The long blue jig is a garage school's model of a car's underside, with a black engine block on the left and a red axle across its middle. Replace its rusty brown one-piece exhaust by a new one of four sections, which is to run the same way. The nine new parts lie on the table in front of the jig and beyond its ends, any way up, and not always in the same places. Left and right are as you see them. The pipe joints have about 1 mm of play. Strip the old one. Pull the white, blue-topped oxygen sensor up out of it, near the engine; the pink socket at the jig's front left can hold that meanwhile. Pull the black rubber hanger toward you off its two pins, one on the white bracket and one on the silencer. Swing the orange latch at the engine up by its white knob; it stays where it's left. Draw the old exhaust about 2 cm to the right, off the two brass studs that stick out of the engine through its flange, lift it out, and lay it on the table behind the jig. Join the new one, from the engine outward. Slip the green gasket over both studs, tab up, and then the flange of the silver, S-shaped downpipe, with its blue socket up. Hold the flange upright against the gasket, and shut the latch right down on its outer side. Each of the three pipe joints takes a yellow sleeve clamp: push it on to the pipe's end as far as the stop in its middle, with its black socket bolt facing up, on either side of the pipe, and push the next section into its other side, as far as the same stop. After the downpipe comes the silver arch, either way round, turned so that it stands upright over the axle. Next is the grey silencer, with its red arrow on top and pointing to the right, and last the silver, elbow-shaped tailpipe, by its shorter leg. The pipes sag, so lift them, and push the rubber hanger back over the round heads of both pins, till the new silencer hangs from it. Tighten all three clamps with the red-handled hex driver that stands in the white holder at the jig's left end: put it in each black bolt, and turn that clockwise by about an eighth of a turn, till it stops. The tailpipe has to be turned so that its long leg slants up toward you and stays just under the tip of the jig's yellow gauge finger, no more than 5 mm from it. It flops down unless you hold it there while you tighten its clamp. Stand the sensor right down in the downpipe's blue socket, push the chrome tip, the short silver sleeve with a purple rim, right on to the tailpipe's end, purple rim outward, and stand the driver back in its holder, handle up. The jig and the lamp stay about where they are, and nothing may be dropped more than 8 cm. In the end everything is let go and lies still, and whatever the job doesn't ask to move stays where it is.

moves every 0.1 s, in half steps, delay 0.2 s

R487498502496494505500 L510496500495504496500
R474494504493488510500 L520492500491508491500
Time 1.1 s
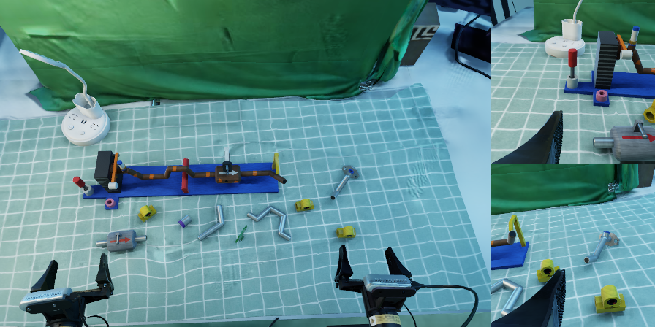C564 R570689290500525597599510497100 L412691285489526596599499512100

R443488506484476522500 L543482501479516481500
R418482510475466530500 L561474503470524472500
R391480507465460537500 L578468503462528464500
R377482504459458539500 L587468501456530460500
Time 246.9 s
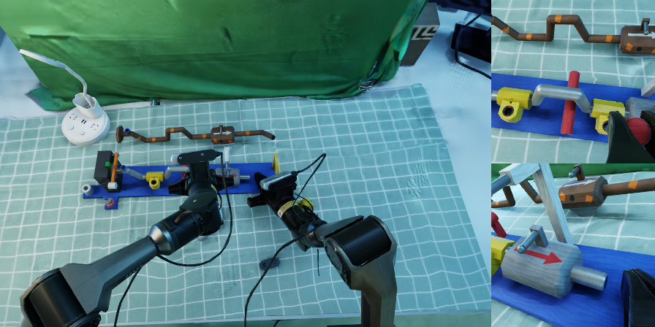C564 R511718348451534580587523543000 L476691337486572568599505515017

R497510500
R497510500
R498508501
R498504501
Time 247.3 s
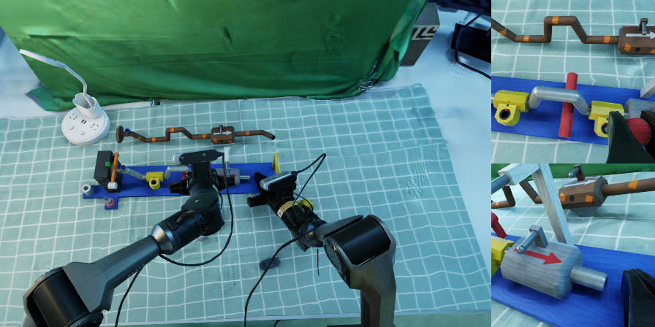C564 R511719348451534580587524543000 L476691338486572568599505515017

hold
hold
hold
R499502498 L503500500500500503490
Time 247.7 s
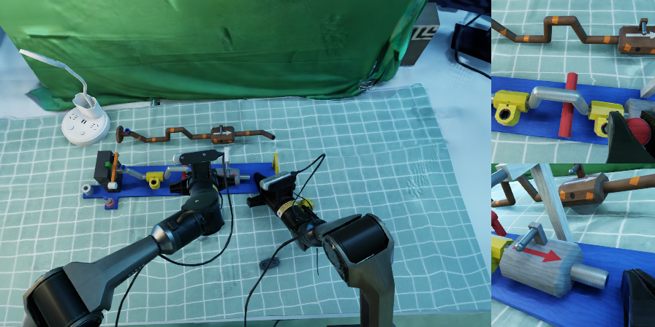C564 R511720348450534580587524544000 L476691338486572568599505515017

R496500498500500503500 L507502503500500507490
R490502497501500504500 L505512504499500508490
R488504497499500506500 L502518503499500508490
R489504495 L497516500500498507490
R488502497501500504500 L496512501
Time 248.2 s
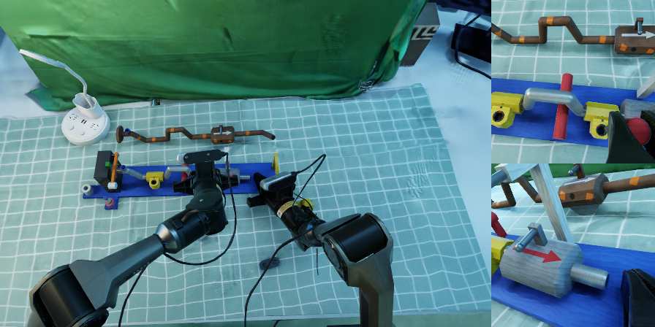C564 R511720348450533580586526543000 L478693338486572568599507514017

R485500496 L493512500
R486500498 L492512499
R486500498 L492510499
R486500498 L493508497
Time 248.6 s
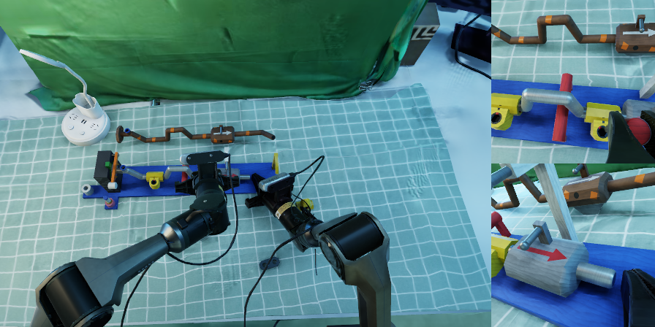C564 R509720347449532580586527544000 L478694339484571569599508514017

R484500499 L493506497
R484500499 L493506497
R486500498 L493504497
R485502496 L494502499
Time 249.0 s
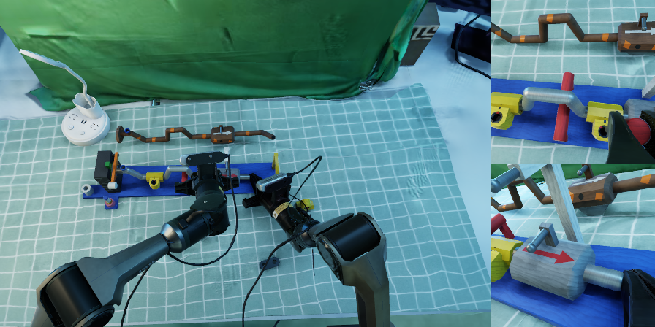C564 R508720348449531580586528543000 L478695339484571569599509514017

R487502495
R485502493
R485502493
R485502493
